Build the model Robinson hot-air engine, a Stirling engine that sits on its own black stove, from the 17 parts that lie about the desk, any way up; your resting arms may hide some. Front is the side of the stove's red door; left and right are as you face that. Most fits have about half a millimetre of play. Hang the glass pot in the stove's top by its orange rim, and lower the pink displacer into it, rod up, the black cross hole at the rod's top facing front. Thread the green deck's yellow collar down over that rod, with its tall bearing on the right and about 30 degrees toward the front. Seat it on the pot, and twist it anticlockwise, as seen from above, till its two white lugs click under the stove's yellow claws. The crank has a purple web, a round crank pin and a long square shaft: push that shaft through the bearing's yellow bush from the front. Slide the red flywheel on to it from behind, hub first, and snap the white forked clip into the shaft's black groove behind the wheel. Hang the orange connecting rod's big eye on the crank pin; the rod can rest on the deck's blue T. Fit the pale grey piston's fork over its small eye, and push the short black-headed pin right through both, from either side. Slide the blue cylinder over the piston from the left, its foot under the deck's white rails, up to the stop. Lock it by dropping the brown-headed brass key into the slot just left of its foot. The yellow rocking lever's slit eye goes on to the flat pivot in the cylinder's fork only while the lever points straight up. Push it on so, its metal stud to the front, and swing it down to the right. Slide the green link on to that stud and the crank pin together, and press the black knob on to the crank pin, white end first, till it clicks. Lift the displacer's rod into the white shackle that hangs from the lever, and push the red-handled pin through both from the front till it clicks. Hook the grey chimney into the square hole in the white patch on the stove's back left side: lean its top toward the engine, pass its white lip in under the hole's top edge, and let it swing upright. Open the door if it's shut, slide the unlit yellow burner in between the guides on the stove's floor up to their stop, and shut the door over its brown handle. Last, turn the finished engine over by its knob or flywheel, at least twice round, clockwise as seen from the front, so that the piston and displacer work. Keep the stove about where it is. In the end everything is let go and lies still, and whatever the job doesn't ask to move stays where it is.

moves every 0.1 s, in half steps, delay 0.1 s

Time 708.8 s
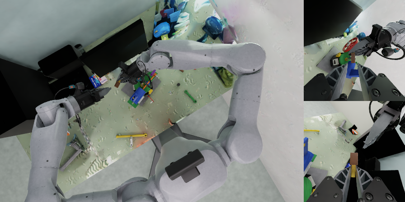C588 R461722277423555468436436542007e584663287 L455713268572552547565426483022e421650167

L392476445555486503500e504556390
L396484418551488508500e517556382
L418494409541492509500e524548398
L448502433526496508500e520530433
L478502471509498503500e509512473
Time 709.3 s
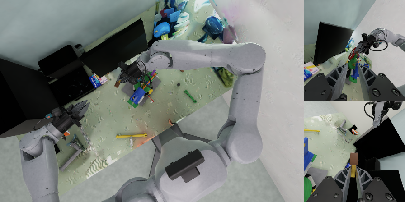C588 R461722277423555468436436542007e584663287 L432708251566531569571444457022e423662144

L496500493
hold
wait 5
L507500496506500503500e505504489
L522500486520498511500e518514462
L545490474537496519500e533524432
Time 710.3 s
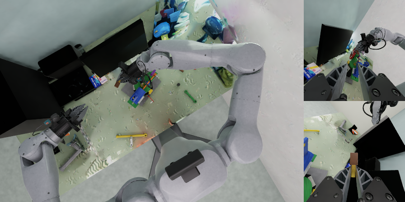C588 R461722277423555468436436542007e584663287 L433708249564528572574450454022e427665137

L563472467548496522500e550530414
L569452469551494522500e558534414
L562440476548494519500e555530428
L544452484533496512500e539518454
L518476493514498503500e518506481
